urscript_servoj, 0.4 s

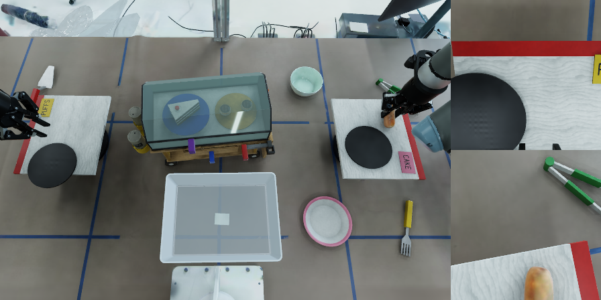R joints 64 -79 93 -79 123 48, 546 -556 120, 0 0 -100, -22 -98 0, 30. L joints -63 -94 -104 -110 -138 -133, 488 482 184, -1 -21 -98, 100 -4 0, 31. Camera 177 -26 811, 35 -1 -94, -2 -100 0
servoj([1.1146, -1.3709, 1.6173, -1.3726, 2.1506, 0.8311]) # right
rq_move(168) # right
servoj([-1.1050, -1.6349, -1.8160, -1.9132, -2.4161, -2.3299]) # left
rq_move(166) # left

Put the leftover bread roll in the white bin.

servoj([1.1166, -1.3754, 1.6291, -1.3816, 2.1496, 0.8288]) # right
rq_move(255) # right
rq_move(168) # left
